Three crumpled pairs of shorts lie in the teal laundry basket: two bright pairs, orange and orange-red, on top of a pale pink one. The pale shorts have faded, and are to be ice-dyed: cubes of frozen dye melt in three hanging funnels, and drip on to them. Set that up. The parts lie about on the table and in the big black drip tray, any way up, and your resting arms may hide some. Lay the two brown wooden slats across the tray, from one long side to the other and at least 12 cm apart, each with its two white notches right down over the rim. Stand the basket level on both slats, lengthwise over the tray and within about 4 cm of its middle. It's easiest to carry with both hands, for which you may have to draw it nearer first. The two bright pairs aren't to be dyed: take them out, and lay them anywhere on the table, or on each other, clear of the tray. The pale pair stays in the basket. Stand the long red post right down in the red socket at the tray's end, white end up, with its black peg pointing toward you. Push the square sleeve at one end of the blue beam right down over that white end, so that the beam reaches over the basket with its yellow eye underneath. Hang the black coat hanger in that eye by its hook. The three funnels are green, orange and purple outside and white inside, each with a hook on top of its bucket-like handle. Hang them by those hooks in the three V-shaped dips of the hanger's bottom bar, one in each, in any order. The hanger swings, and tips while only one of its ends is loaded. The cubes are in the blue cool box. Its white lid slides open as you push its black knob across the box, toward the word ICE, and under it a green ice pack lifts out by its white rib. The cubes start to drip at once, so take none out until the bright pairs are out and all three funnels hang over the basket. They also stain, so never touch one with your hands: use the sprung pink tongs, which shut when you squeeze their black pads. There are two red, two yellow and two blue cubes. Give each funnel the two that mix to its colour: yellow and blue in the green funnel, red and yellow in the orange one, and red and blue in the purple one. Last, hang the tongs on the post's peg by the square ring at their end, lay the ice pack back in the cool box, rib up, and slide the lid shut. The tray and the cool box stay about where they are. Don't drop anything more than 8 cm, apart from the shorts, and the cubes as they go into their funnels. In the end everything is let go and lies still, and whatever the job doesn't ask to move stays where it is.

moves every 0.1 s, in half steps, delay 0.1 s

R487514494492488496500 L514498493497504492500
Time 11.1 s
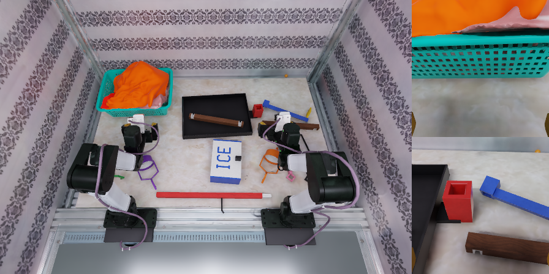C560 R575710392493539592600501507093 L428715393489538592599507509093

R473530489484478491500 L528496484495508485500
R460532489479466488460 L539470473500508481500
R451526492478460485460 L549438465507508478500
R458510502485464486478 L543436472510506481500
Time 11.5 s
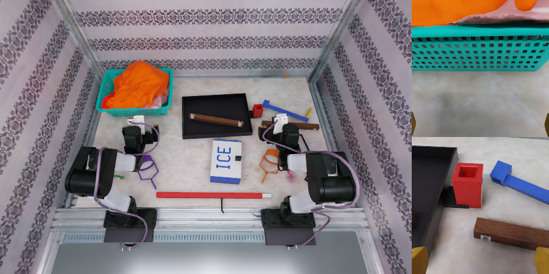C560 R571716390485549586598500518054 L431713389493539592600502507093

R457494511490466489500 L541442466511506483500
R455490512492464490500 L542458457507508485500
R453488512492464490500 L548460449505508485500
R450486516494462489500 L550446450512510485500
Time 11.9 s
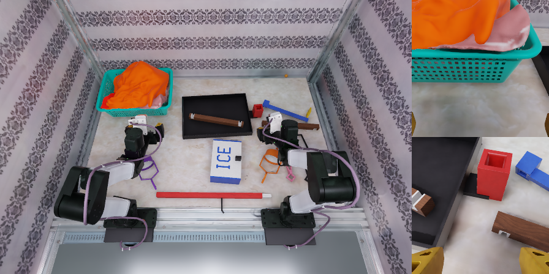C560 R567716391476554581595497530053 L439705385501534594600495501093

R448486514492462490500 L549444453512510485500
R446484515492462490500 L548450451512512485500
R445482518493460492500 L546450450512514487500
R445482518493460492500 L544448450512514487500
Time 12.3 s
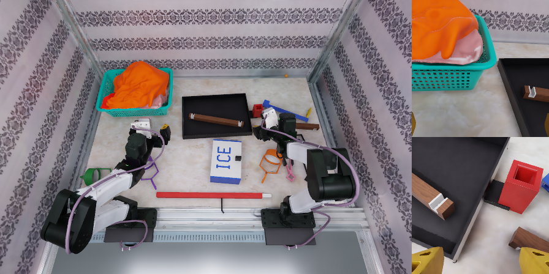C560 R561714393466558574589495544053 L448695378512526596599488491093

R445482518493460492500 L545444452512514487500
R443482514493460492500 L543440453512516487500
R443480514495460491500 L541440454512516487500
R445482511493460492500 L539434454514516486500
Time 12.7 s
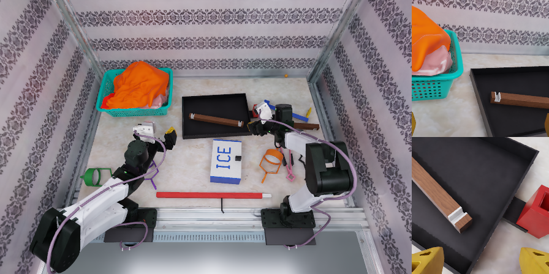C560 R553712397456562565580494560053 L458685370526516595596483477093

R442486510493456492500 L541428456514516485500
R442488510491454493500 L542422457512516485500
R448492504492458494500 L533422467512512485500
R448498502490456495500 L530416470512510487500
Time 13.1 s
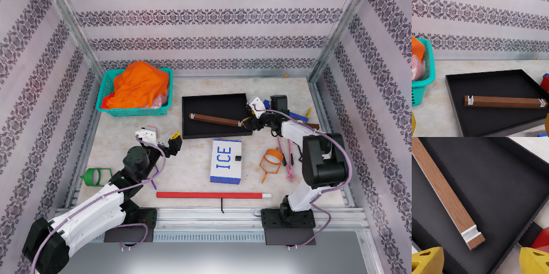C560 R546710401448566554567493573053 L466678362538510592591480465093

R447502500488452496500 L524420472511508488500
R457502498490460497500 L516434479509506488500
R459510498489456498500 L503446490507502491500
R460514495489454498500 L495462498506498492500
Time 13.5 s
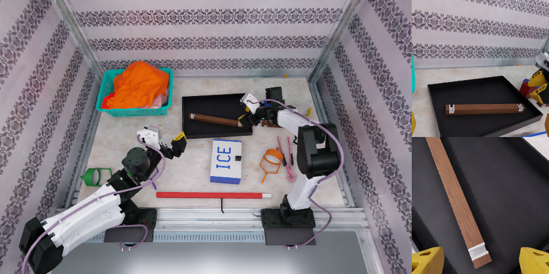C560 R541711403441569542554495584053 L470672359543507590589478460093

R464512500491460499500 L495464498506498492500
R468514492491462499500 L495462498506498492500
R472512487492464501500 L495462498506498492500
R472510493492466503500 L495464498506498492500
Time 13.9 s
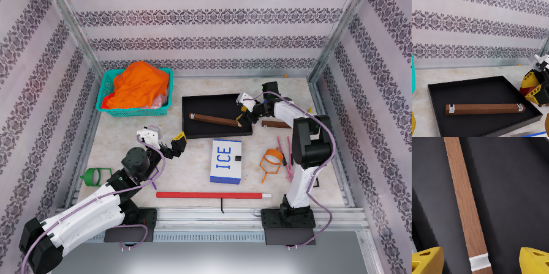C560 R538714405437572530540496592053 L470671359542506590589478460093

R476510492492470503500 L497476499504498494500
R478510491493472505500 L499492498
R480508490493472505500 L500500500
R480508492494474506500
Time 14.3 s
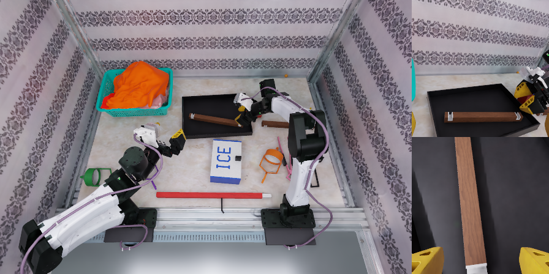C560 R536717407435573522530497595053 L470668359542503591589476460093

R482508492494476506500
R485502488494482506500
R486498486494488506500
R489492487496492506500
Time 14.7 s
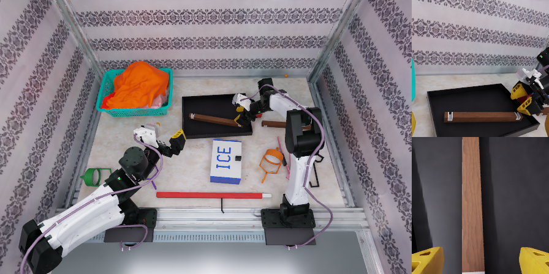C560 R535718407434573518523498597053 L470668359542503591589476460093

R490492489496492506500
R490492489496492506500
R490492489496494506500
R491494493495494504500
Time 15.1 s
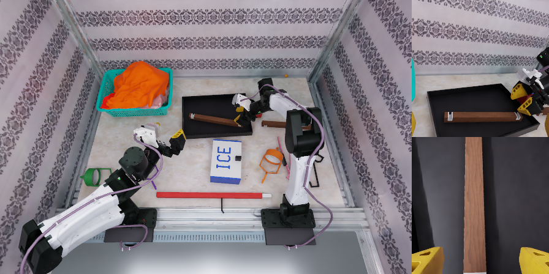C560 R534718406433572516521498598053 L470668359542503591589476460093

R494496496
R495498498
R496502495
R499504496
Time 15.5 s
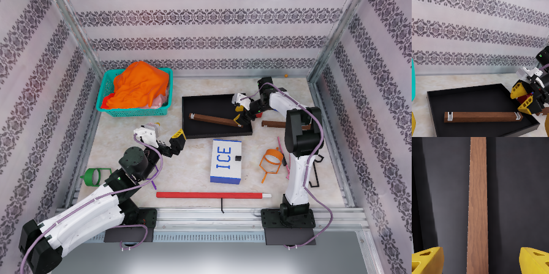C560 R534717406431571514520500598053 L470668359542503591589476460093

R499504498
hold
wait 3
R483518506
R467534510502502499500
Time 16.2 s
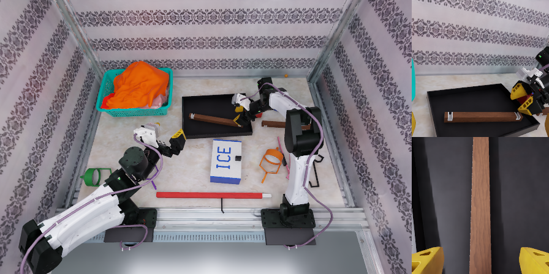C560 R533717406431572513519501598053 L470668359542503591589476460093

R457546511
R455546516503504501500
R466542517502506499500
R475542519502508499500
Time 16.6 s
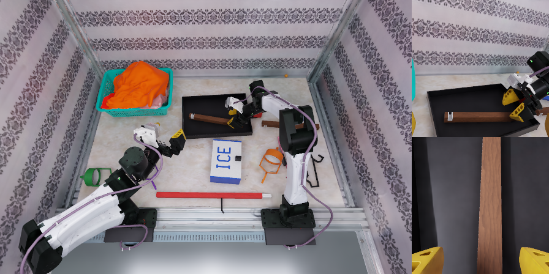C560 R526723405430571510516501599053 L470668359542503591589476460093

R489528517501508497500
R492526518503510497500
R492522518503510497500
R490524519505510496500
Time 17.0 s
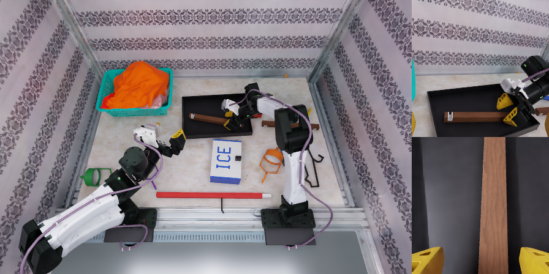C560 R522727406430571510516502599053 L470668359542503591589476460093

R495522515503508497500
R496522514503508497500
R499522515503508497500
R496524514503508497500
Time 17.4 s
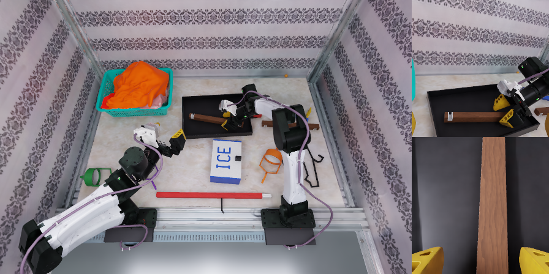C560 R520729406430570510516502599053 L470668359542503591589476460093

R495524515502508495500
R495522515502508495500
R499516515503508497500
R503510516503510497500
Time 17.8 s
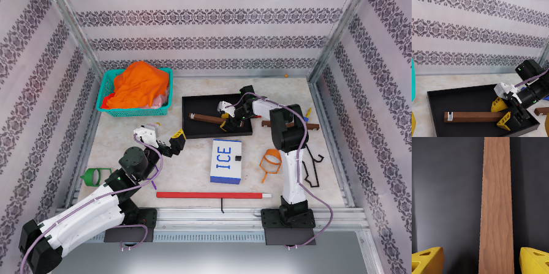C560 R518732406430571509515503599053 L470668359542503591589476460093

R506504517505510496500
R506504517505508496500
R507504514503508497500
R505504515503508497500
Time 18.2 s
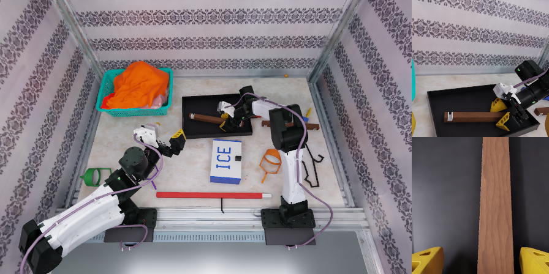C560 R518732407430571510516502599053 L470668359542503591589476460093

R505504513503506497500
R505504509504506499500
R503504503
R502504499
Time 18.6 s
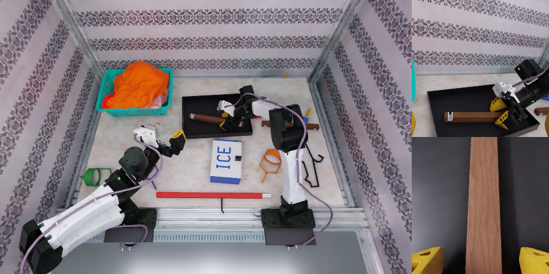C560 R519732408431572513519500598053 L470668359542503591589476460093

hold
R501496502
R500496500
R502496499
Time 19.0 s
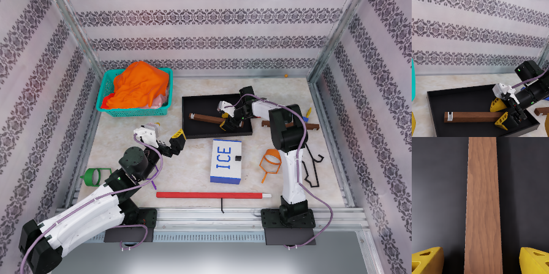C560 R519733408432572514520500598053 L470668359542503591589476460093

R502496499
R502496499
R499496498
hold
R499496498
R500494500
R500494500
R500494500
R500494500
R500494500
R498494501
R498494501500498500460
R500494500500498500460
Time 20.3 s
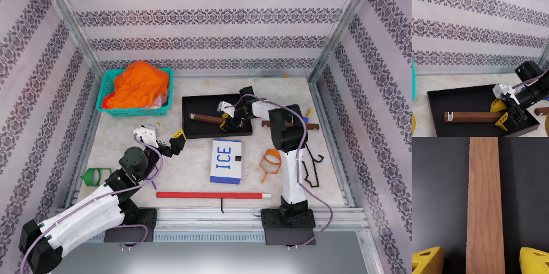C560 R519733408432572513520501598033 L470668359542503591589476460093

R500494500500500500467
R500494500500498500479
R498494501500498500479
R500494500500498500479
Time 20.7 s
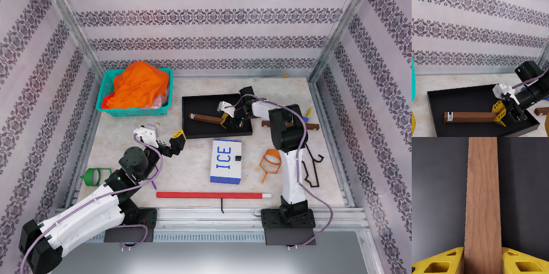C560 R519733408432572513520500598022 L470668359542503591589476460093

R498496501
R498494501
R499494503
R499496503
R499498503
R497498503
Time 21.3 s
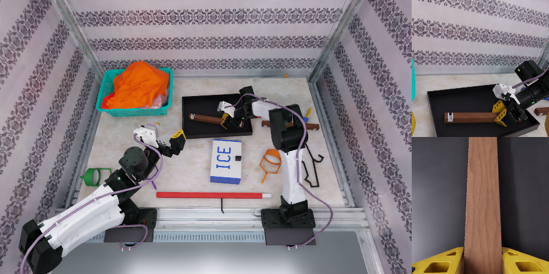C560 R519733408432572512519501598022 L470668359542503591589476460093

R499498504
R499498504
R499498503
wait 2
R501482491494502500490
R503464480489500498490
R505436479489500498490 L499490504500496487500
R505408483491502499490 L498480511499492473500
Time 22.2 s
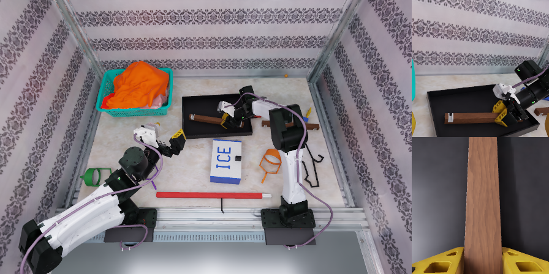C560 R519732407432573510519504598022 L470668359542503591589476460093

R503414490 L496480512499492473500
R497410492495504504490 L500486517495492468483
R494412489488508508490 L505492521492492465483
R493420486484508510490 L506494523492492465491
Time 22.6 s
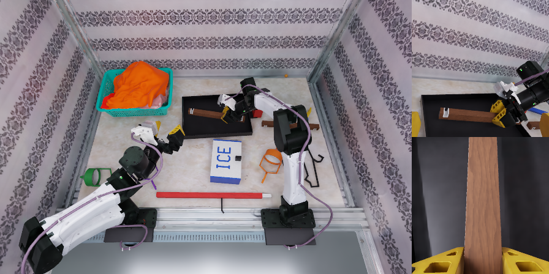C560 R519719407432573510519504598022 L470665361538498592586463464077

R485422495481516517490 L513498531488490460500
R479428501479522524490 L517498536487490452500
R478452497468526528490 L522496545487488445500
R476470494461528529490 L526488550487486441500
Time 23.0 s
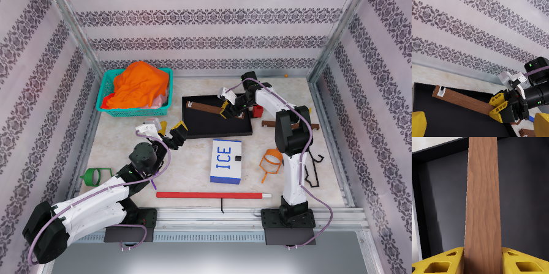C560 R517711407427568509526515596022 L474672367534503594580447473077

R476480492457528528490 L530480555490486436500
R473488490454528527490 L533472558493486432500
R473488484451528524490 L535478564495486432500
R474488480449528523490 L536484566494486434500
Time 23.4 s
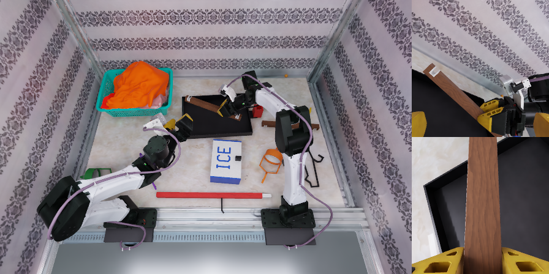C560 R514708407421561506535536587022 L479676376528504596565426484077

R481484481449526523490 L537494569494486436500
R486476484449524524490 L536498570495486438500
R497472492452524526490 L532508573496486440500
R510472503454524527490 L531514574496486442500
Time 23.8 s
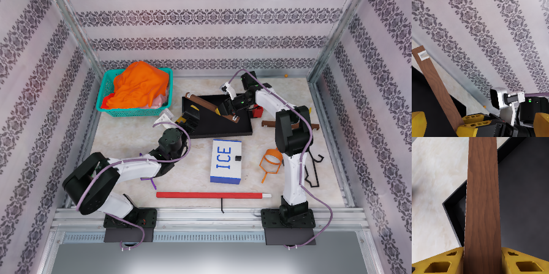C560 R512706405416555502540558571022 L487680387523503597545411492077

R523476511454524527490 L527518575499486443500
R537478521454526527490 L523520577500486445500
R542482523453524529490 L524526574500484445500
R540486524453522529490 L528530573500484445500
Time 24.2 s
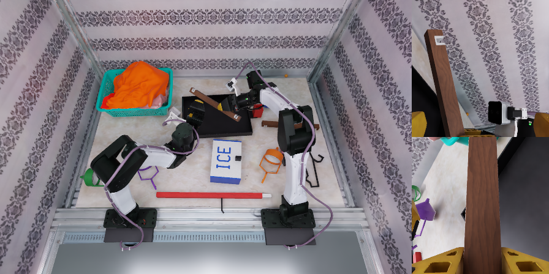C560 R517702407411546503541575552022 L494687397518501598522402497077

R525494517466514523490 L516516552500488460500
R517498517465512521490 L518524545501488461500
R513500519463512522490 L521526541502488463500
R510504518467510520490 L526528542501490466500
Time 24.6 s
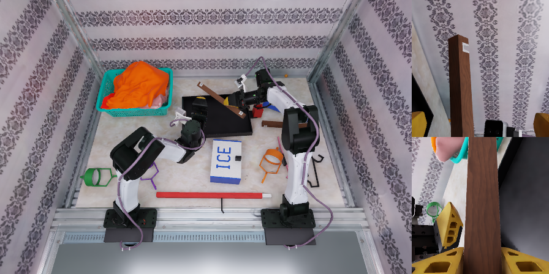C560 R521699409408538504537585538022 L498690404514498599505400498077

R510504518466510518490 L524538532500490470500
R506504517467510516490 L519530525501490472500
R499504515471508513490 L521526522501492474500
R496504514474506511490 L521526516501494478500
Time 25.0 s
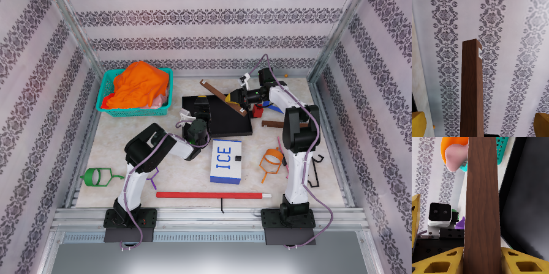C560 R522696410405532504532592522022 L501696410508496600488401497077

R498508513480504509490 L516520509499496485500
R498510511482504509490 L515520507498496488500
R498514511484504508490 L515520507499496490500
R498514511484504508490 L519524510499496490500
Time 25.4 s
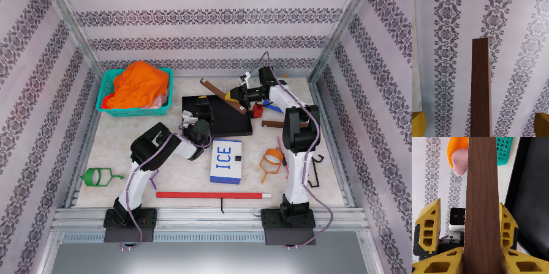C560 R522694411405530504530594516022 L502697411506494600481402496077

R495514510483504506490 L518530508499496490500
R494514508483502506490 L518530508497496491500
R494514508485502505490 L515524507497498492500
R496514508489500506490 L513518506
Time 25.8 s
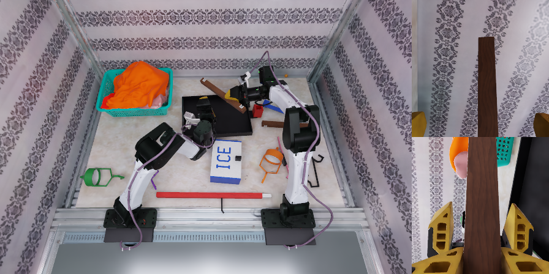C560 R522693411404528504529595510022 L504699412504494600475403495077

R496518508491500505490 L510516503
R496518508493500505490 L510516503
R496520508495500504490 L510518503
R498520507 L508516504
